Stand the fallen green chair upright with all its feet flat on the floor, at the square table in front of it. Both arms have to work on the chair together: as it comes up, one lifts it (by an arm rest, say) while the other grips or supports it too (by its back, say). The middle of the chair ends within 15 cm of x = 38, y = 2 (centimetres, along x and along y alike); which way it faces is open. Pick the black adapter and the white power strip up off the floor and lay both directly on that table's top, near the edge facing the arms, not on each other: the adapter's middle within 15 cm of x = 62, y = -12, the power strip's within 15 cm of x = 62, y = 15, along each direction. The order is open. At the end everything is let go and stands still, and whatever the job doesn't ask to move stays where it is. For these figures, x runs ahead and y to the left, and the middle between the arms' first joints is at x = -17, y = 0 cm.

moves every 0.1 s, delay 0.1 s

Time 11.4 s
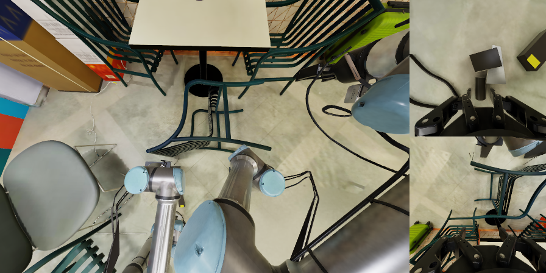C577 R591591324500589546400500500088 L446811110494600504552499585052

L499504500
L499504499
L499504499
L499504499
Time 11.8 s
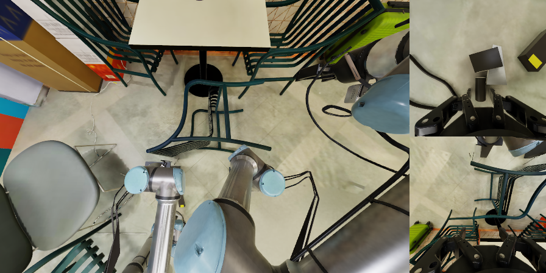C577 R591591324500589546400500500088 L446812110494600504552499585052

L499503499
L499503500
L499503500
L499502500
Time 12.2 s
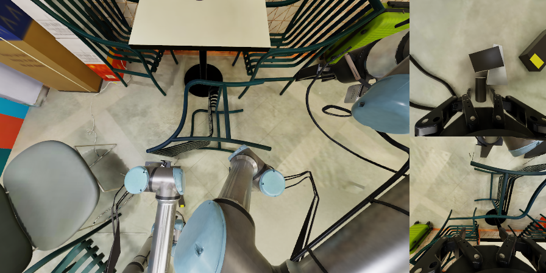C577 R591591324500589546400500500088 L446813110494600504552499585052

hold
hold
hold
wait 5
L500500500500500500460
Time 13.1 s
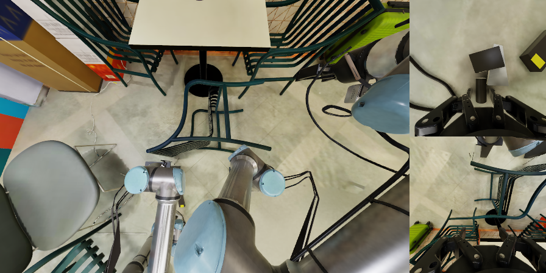C577 R591591324500589546400500500088 L445813110494600504552500585052

L500500500500500500460
L500500500500500500460
hold
L500500500500500500461
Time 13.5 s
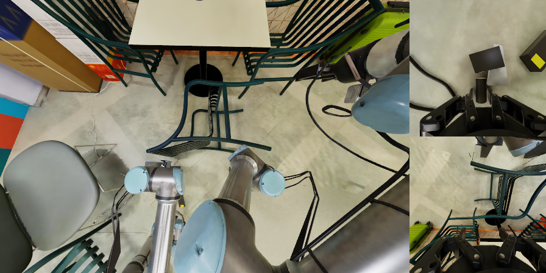C577 R591591324500589546400500500088 L445813110494600504552500585029

L500500500500500500471
L500500500500500500471
L500500500500500500471
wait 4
L500494500
L500489499
L500483499
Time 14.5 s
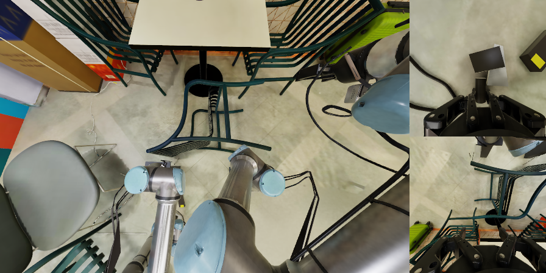C577 R591591324500589546400500500088 L445813110494600504552499585029

L501478498
L501477498
L501476499
L501475499
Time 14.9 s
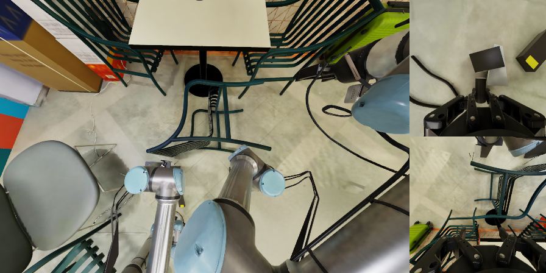C577 R591591324500589546400500500088 L445808110494600504553499585029

L501475499
L501480499
L501486499
L501492499
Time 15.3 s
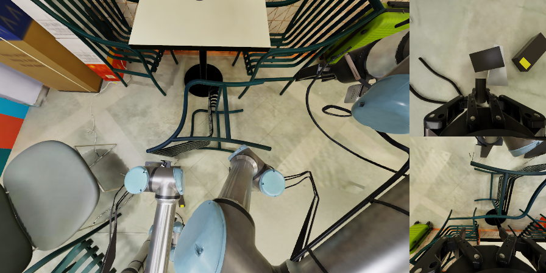C577 R591591324500589546400500500088 L446803110494600504553499585029

L501495499
L501497499
hold
hold
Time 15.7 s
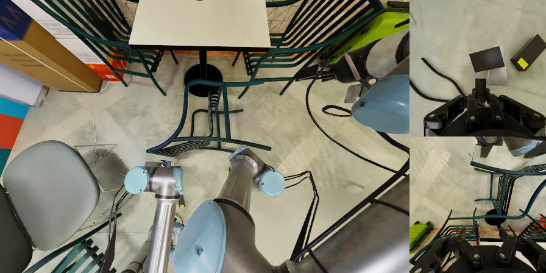C577 R591591324500589546400500500088 L446801110494600504552499585029

hold
hold
hold
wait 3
L500502501
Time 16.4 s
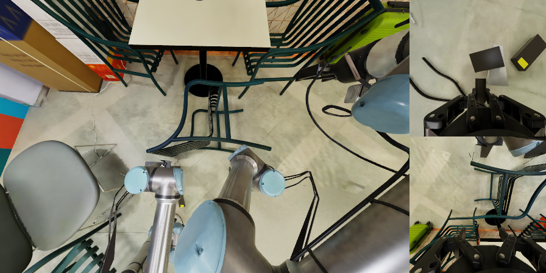C577 R591591324500589546400500500088 L446801110494600504552500585029

hold
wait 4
L496496499
L484488497502501499490
L466476495504503499490
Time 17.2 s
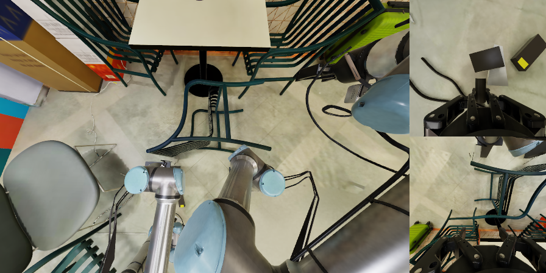C577 R591591324500589546400500500088 L445802110494600504553499585029

L444459494507505497490
L422442497509507495490
L401425505512509493490
L419437506509507494490
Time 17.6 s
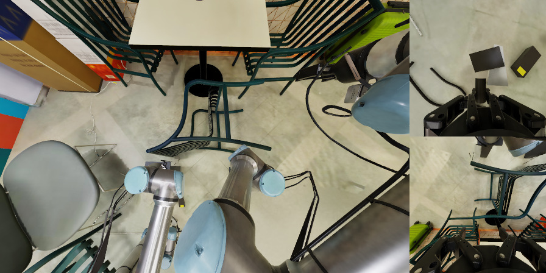C577 R591591324500589546400500500088 L431791109497599511556493582029

L408426518511509492490
L399415532511510489490
L419430529509509491490
L410416546509511488490
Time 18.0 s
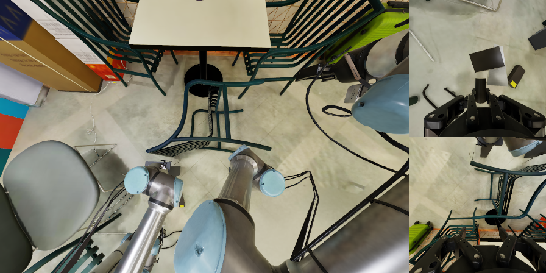C577 R591591324500589546400500500088 L408773113505598520561481577029

L408405563509512485490
L427422555507510487490
L427411572507512484490
L450434556504509488490
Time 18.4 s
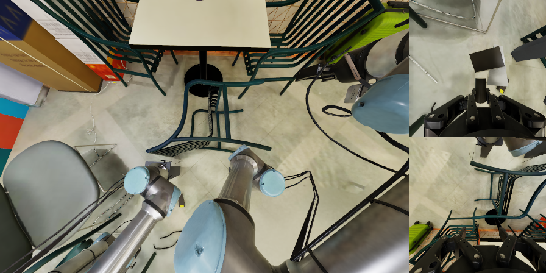C577 R591591324500589546400500500088 L388754126518595526565469569029

L450422572504511485490
L455411587503513482490
L466427573502511485490
L474419583500513483490
